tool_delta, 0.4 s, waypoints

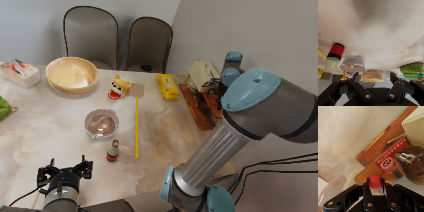R 574 601 639, 32 93 -16, 45 0 89, 33. L -125 629 235, -22 57 79, -96 0 -27, 88. Camera 773, 23 72 65, 95 -31 0

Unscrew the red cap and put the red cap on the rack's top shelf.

R502499507500500500512 L500500500500500500501
